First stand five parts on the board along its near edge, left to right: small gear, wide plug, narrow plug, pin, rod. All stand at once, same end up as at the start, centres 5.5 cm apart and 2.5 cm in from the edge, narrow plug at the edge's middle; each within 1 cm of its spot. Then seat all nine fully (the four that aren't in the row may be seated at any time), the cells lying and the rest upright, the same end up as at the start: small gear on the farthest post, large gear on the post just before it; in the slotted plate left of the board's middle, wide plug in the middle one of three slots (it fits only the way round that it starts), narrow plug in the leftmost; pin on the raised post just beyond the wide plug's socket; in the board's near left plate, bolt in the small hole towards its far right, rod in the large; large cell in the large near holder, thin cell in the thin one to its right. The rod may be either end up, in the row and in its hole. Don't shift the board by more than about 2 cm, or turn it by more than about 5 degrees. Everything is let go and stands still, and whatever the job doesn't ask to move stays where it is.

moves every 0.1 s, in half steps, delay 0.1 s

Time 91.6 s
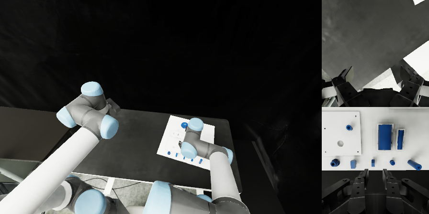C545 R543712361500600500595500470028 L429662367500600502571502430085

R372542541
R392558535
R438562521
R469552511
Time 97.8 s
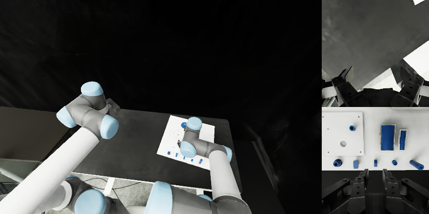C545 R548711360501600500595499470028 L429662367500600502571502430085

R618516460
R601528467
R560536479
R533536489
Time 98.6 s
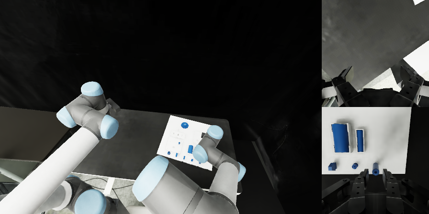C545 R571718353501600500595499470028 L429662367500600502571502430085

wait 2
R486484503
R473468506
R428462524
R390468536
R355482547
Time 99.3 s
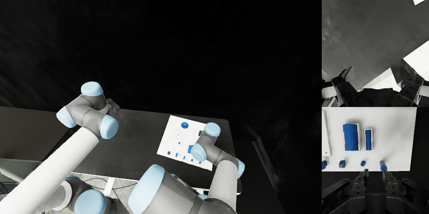C545 R563713355500600500595499470028 L429662367500600502571502430085

R351492547
R349510549
R349518549
R370542543
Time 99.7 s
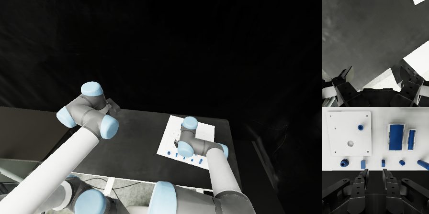C545 R536713363500600500595499470028 L429662367500600502571502430085

R390556536
R438560521
R469550511
R496528504
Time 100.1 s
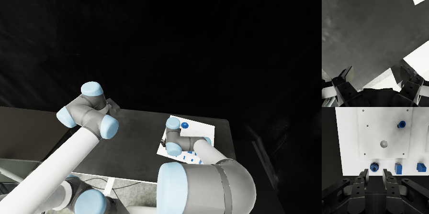C545 R519723369501600500595499470028 L429662367500600502571502430085

R498512502
hold
hold
R498510500
R498520500
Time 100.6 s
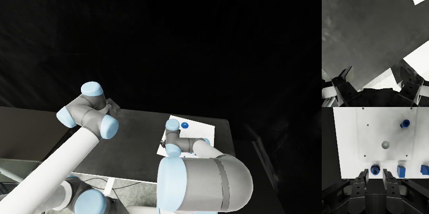C545 R519725369501600500595499470028 L429662367500600502571502430085

R500526500
R500522500
R500514500
R500506500
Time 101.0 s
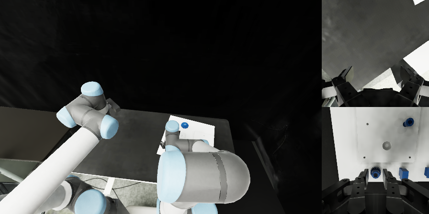C545 R519729369501600500595499470028 L429662367500600502571502430085

hold
hold
R500500498500500500473
R500498498500500500473
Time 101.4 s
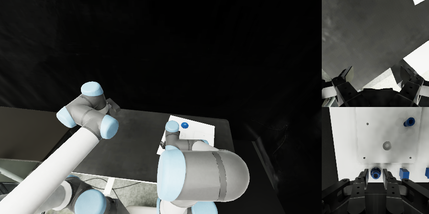C545 R519729369501600500595499470027 L429662367500600502571502430085

R500498498500500500475
R500498500500500500487
R500480500500500500487
R500460500500500500487
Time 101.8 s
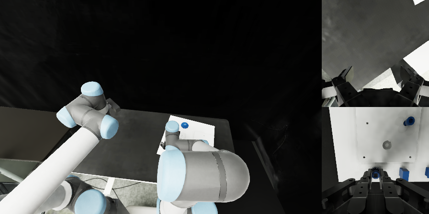C545 R519729369501600500595499470014 L429662367500600502571502430085

R500444502
R500442504
R500462504
R500480504
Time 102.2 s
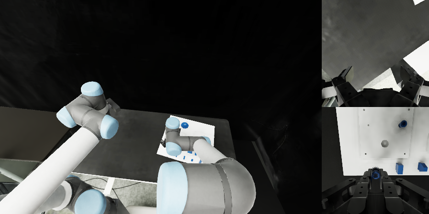C545 R519721369501600499595499470014 L429662367500600502571502430085

R500496502
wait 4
R500514502
R500532500
R500548500
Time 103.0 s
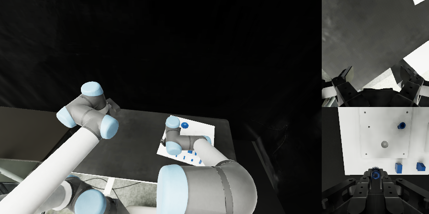C545 R519721369501600500595499470014 L429662367500600502571502430085

R500550498
R500538498
R500526496
R500512498
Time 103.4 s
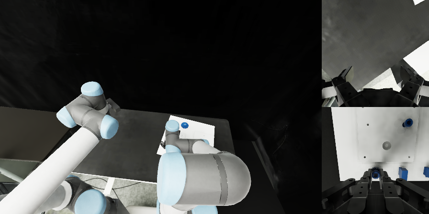C545 R519728369501600500595499470014 L429662367500600502571502430085

R500508498
R500504498
R500504498
R500504498
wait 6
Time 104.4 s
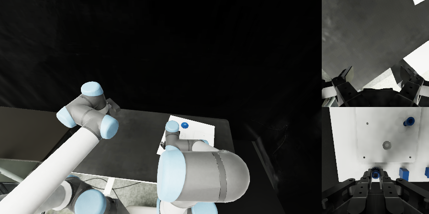C545 R519729369501600500595499470014 L429662367500600502571502430085

R500500500500500500514
R500500500500500500514
R500482500500500500514
R502464500500500500505
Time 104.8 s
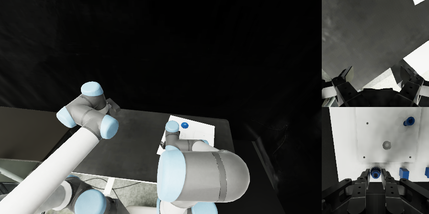C545 R519729369501600500595499470023 L429662367500600502571502430085

R527432492
R553412487
R593418474
R615436470
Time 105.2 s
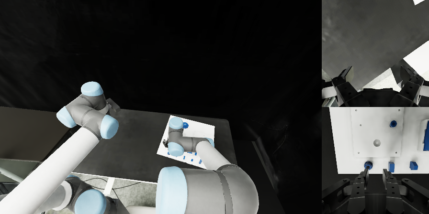C545 R525718367501600499595499470028 L429662367500600502571502430085

R634464462
R636474462
R638492458
R638498458
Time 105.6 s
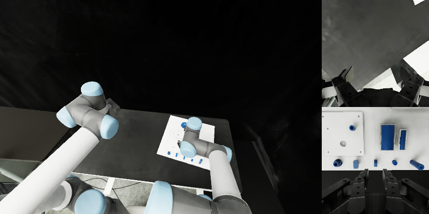C545 R548711360500600500595499470028 L429662367500600502571502430085

R620514463
R601524467
R560534479
R531534489
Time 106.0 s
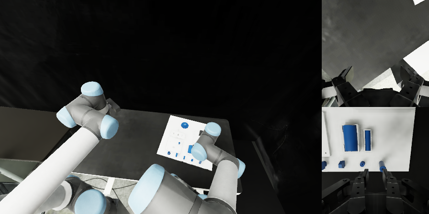C545 R569714354501600500595499470028 L429662367500600502571502430085

R506522499
R504510500
R502500500
hold
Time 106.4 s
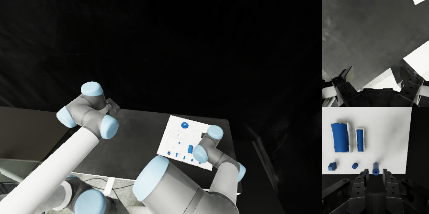C545 R571718353501600500595499470028 L429662367500600502571502430085

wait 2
R488482503
R475466508
R428462524
R390468536
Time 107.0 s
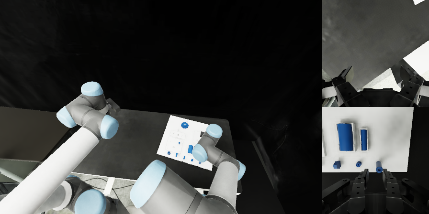C545 R568715354500600499595500470028 L429662367500600502571502430085

R355482547
R351492549
R347510549
R349518549
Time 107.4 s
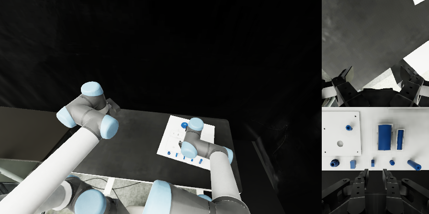C545 R543712361500600500595499470028 L429662367500600502571502430085

R370540543
R390556536
R438560521
R469552511
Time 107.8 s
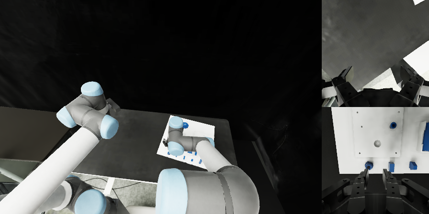C545 R521720368501600500595499470028 L429662367500600502571502430085

R496528504
R496512502
hold
hold
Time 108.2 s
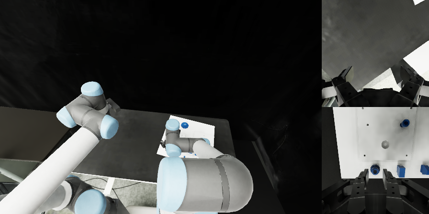C545 R519725369501600500595499470028 L429662367500600502571502430085

R500510502
R500520502
R500526500
R498522500
R498514500
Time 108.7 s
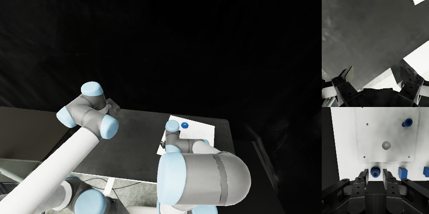C545 R519728369501600500595499470028 L429662367500600502571502430085

R500506500
hold
hold
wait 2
R500500498500500500473
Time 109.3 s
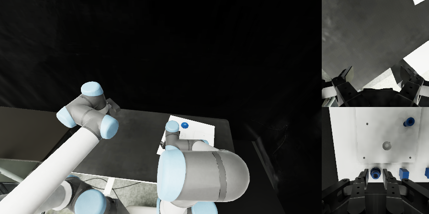C545 R519729369501600500595499470028 L429662367500600502571502430085

R500498500500500500473
R500498500500500500475
R500498500500500500487
R500480500500500500487
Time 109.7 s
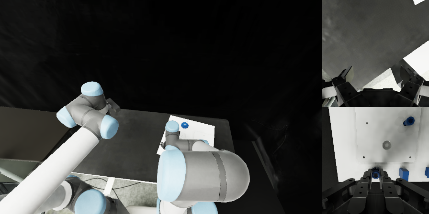C545 R519729369501600500595499470014 L429662367500600502571502430085

R500460502500500500487
R500444502
R500442504
R500462502
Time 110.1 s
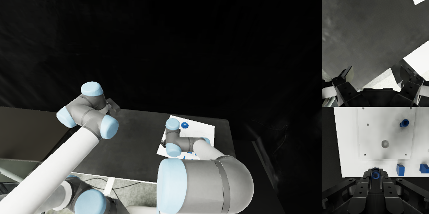C545 R519724369501600499595499470014 L429662367500600502571502430085

R500482504
hold
R500498504
R500498504
R500498504
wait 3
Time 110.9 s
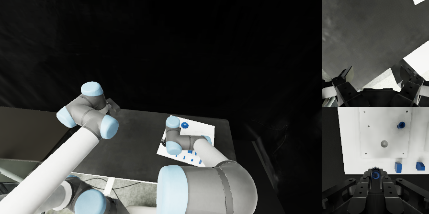C545 R519720369501600499595499470014 L429662367500600502571502430085

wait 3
R500516500
R500532498
R500548498
R500550496
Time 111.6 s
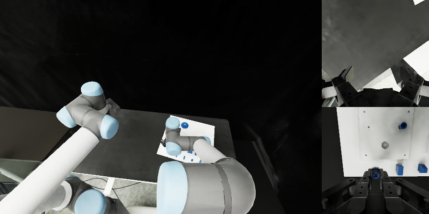C545 R519723369501600500595499470014 L429662367500600502571502430085

R500540496
R498526496
R500512496
R500506496
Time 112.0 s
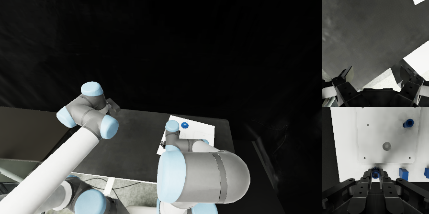C545 R519729370501600500595499470014 L429662367500600502571502430085

R501504494
R500502496
R500502496
R500502496
R500502496
R500502496
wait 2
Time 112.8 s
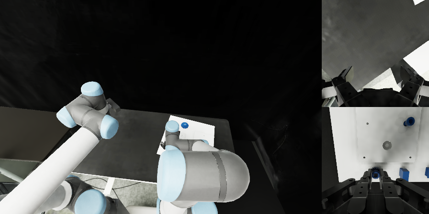C545 R519729369501600500595499470014 L429662367500600502571502430085

hold
R500500500500500500514
R500500500500500500514
R500480500500500500514
R502462500500500500505
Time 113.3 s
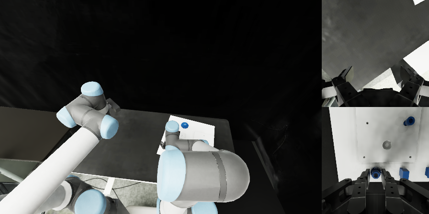C545 R519729369501600499595499470025 L429662367500600502571502430085

R527432492
R553416487
R593420474
R615438470
